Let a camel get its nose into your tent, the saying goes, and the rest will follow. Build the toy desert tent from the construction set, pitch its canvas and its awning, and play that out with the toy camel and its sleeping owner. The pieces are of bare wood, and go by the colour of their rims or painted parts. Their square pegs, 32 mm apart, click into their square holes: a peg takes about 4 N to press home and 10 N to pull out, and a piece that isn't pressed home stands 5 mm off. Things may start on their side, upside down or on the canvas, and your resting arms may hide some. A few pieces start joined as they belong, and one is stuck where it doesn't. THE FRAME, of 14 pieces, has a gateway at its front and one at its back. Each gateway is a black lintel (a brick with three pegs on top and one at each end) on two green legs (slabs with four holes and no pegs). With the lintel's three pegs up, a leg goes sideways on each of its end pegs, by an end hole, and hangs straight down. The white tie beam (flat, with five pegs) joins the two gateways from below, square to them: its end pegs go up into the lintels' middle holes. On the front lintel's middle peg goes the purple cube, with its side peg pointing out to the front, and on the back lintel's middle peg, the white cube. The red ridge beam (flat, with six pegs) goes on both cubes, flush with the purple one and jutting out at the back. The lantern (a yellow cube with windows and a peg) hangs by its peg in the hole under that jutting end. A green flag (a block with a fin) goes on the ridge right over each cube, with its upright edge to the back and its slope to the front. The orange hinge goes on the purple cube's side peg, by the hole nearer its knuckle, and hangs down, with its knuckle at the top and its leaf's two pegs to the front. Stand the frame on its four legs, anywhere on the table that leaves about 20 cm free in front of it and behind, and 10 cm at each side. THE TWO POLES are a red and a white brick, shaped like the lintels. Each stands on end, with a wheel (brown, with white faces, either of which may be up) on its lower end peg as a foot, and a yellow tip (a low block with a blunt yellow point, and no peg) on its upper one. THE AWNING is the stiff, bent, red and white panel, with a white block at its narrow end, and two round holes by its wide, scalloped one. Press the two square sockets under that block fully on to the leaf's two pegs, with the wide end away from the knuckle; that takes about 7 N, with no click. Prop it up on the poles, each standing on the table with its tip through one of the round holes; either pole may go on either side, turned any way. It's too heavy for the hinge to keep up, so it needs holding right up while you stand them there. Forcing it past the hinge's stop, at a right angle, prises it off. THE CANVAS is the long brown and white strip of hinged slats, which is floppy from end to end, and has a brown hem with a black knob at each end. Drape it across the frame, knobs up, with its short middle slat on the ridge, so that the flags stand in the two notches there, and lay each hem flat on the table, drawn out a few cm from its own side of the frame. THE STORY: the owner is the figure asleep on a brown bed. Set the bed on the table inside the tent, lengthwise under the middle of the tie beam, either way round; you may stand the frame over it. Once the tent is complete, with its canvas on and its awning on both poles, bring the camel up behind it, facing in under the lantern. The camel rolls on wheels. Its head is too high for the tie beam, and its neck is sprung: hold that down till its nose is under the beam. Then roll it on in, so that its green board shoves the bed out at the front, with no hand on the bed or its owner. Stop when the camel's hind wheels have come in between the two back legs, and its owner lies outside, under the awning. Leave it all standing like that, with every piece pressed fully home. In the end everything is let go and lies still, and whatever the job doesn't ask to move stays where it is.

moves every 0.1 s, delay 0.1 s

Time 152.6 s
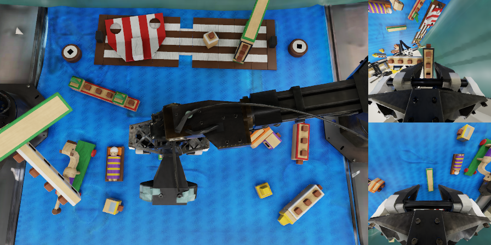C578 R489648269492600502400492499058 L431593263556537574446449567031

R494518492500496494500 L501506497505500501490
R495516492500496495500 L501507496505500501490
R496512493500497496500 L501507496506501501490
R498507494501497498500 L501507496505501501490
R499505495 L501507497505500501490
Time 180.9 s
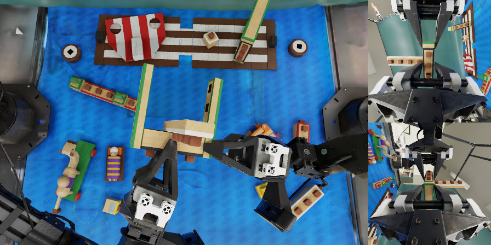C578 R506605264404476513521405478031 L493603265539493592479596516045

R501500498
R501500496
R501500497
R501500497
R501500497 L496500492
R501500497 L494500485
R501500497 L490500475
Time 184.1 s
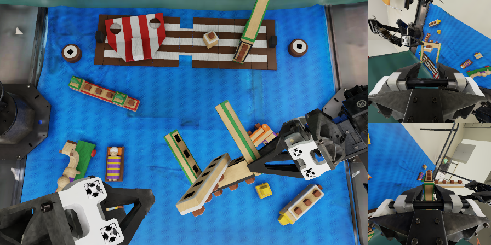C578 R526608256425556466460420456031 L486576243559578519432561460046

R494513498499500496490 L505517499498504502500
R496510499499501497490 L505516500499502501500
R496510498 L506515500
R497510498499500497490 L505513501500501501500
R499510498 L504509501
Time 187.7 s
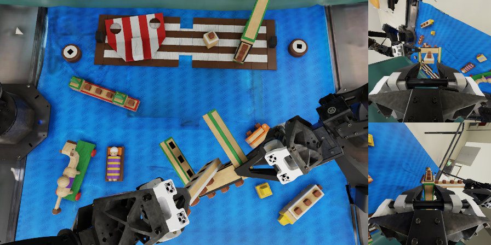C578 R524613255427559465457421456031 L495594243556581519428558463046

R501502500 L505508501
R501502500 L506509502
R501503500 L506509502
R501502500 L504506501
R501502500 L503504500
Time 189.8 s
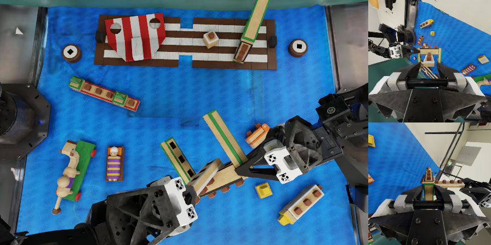C578 R524614255428560465456421456031 L497597244555581518427558463046

hold
hold
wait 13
L499500500500500501460
L499500500500500501460
L500500500500500500468
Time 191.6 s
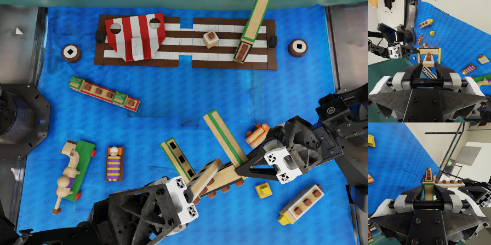C578 R524614255428560465456421456031 L497598244555581518427558463031

L500500500500500500471
L500500501500500500471
L500500501500500500471
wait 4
R500500501500500500530
R500500500500500500530
R499499500500500501524
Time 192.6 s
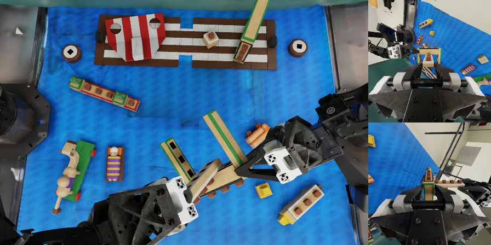C578 R524614255428560465456421457053 L496598244555582518427557463031

R500500500500500500506 L501497500
L501497500
L500498500
L500498500
R507493503500500501500
R513484506
R520479511 L500498500
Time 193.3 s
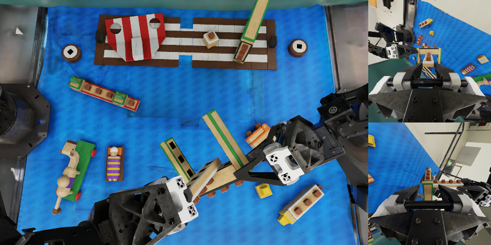C578 R526612256427559465457421456059 L496598244555582518427557463031

R523479514 L500498500
R520485517500503499500 L494498487501503500490
R516491519501504497500 L487498474501507500490
R509504522502507492500 L481499463500510500490
R502513523503509489500 L478498457500512500490
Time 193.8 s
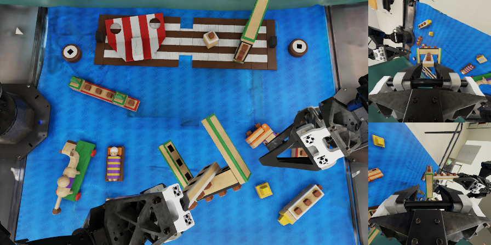C578 R534606262428562468452423458059 L494598238555582516425557467031

R498514522503508490500 L479498462500510500490
R497515525504510489500 L479498463500510500490
R497516529504513487500 L479498464499510500490
R497510521503509491500 L484497474499507499490
R497510522504509491500 L487497477499506499490
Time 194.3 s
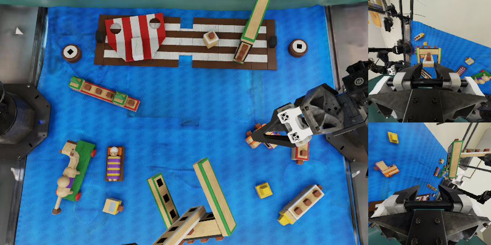C578 R534614272437576482433436464059 L485598223557582508421557478031

R498513526505512489500 L488497478499506499490
R498516531506514486500 L492497485500504499490
R498517532507515486500 L495497491
R498516532507515487500 L498497495
R499516531508514487500 L500498497
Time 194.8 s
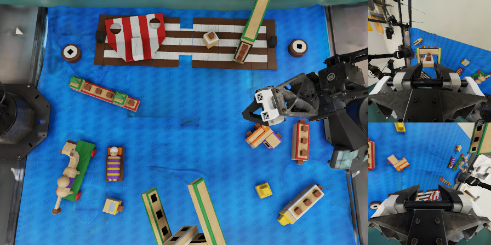C578 R534622283452588500415454476059 L483598219557582506420557482031

R498516531509514487500 L500498497
R498516531509515487500 L500498497
R499515531510515488500 L500497497
R499515531511514488500 L500497497
R499514531512514489500 L500498497
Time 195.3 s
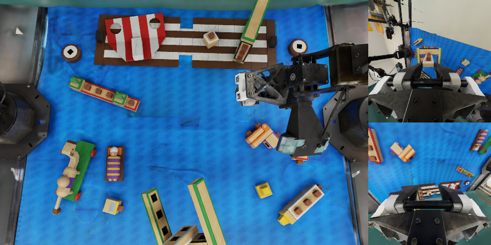C578 R534631296474594520404475493059 L483598219557582506420557482031

R499514531512514489500 L500498497
R499513530513514490500 L500498497
R499513530513513490500 L499498497
R499513530514512490500 L499498497
R499512531515513490500 L500498498
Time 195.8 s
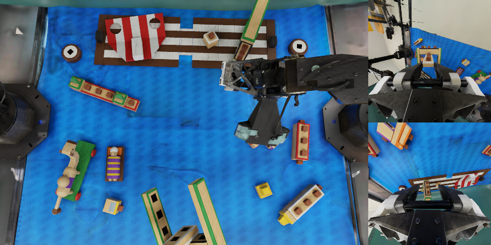C578 R534639307496592540401491512059 L483598218558582506420558482031

R499512530516512491500 L500498498
R500511530517512492500 L500498497
R500512530517511492500 L500498498
R501511529517510492500 L500498498
R501506522512506494500 L499498498
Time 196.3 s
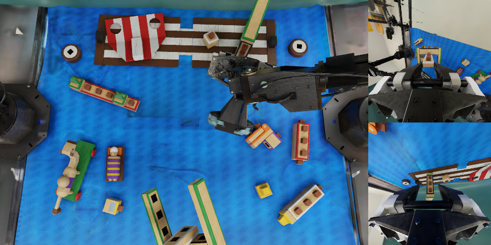C578 R534647319518579559405500530059 L483598218558582506420558482031

R501504517510504496500 L499498498
R501504515508503498500 L500498498
R501505515508503498500 L500498498
R501503513506502498500 L499498498
R500502510504501499500 L500498498
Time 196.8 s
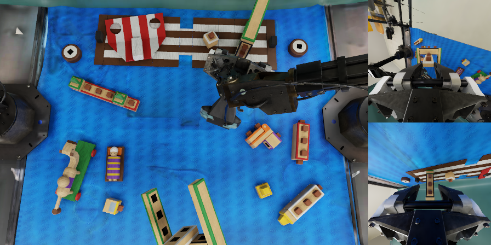C578 R535652324526571566407501535059 L483598218558582506420558482031

R500501508 L499498498
R500502507 L499498498
R500503507 L499498498
R502504507 L499498498
R502501506 L500498498
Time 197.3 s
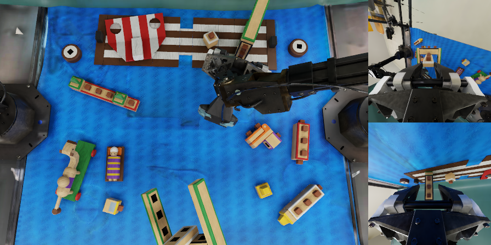C578 R534655325526570566407500536059 L483598218558582506420558482031

R503499505 L500498498
R504498504 L500498498
R504497504
R503497504
R502497503
